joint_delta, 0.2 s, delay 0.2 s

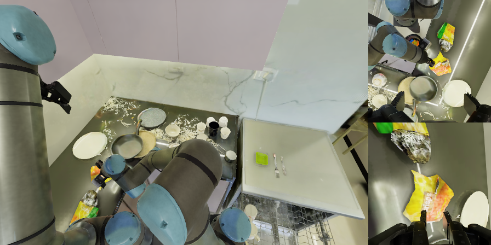R joints 142 -69 118 -176 -86 85, 282 392 127, 31 52 -80, 41 69 60, 26. L joints 93 -111 67 -53 -89 0, 250 367 599, 12 4 -99, -7 100 3, 87. Camera -126 -28 935, 68 -1 -74, -3 -100 -2

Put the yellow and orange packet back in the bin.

R534632442375480532499 L500500500500500500501
